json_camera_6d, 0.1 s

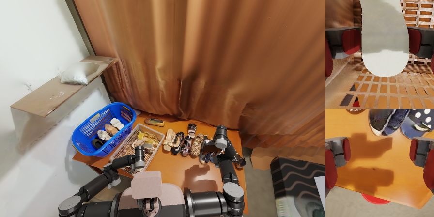R 369 406 1109, 4 68 73, 100 -8 1, 105. L -229 505 1189, -19 60 78, 47 -64 61, 42. Camera 1268, -4 -67 -74
{"right": {"position": [0.369, 0.406, 1.109], "rotation": [-0.062, -0.732, 0.679, 0.997, -0.076, 0.009], "gripper": 0.105}, "left": {"position": [-0.229, 0.505, 1.189], "rotation": [-0.863, -0.479, 0.160, 0.469, -0.643, 0.606], "gripper": 0.042}}

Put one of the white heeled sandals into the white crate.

{"right": {"position": [0.369, 0.406, 1.109], "rotation": [-0.061, -0.732, 0.679, 0.997, -0.075, 0.010], "gripper": 0.106}, "left": {"position": [-0.229, 0.505, 1.189], "rotation": [-0.863, -0.479, 0.160, 0.469, -0.643, 0.606], "gripper": 0.053}}
